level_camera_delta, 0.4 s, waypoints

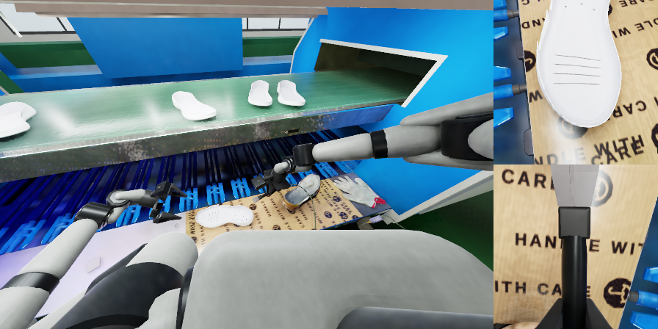R 100 515 331, -21 97 -10, -44 -1 90, 11. L -258 506 260, 80 60 5, 6 1 -100, 89. Base. Camera 240, 0 72 69, 100 0 0

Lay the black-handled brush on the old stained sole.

R606505537501483501489 L600527498497500493501 B500500500
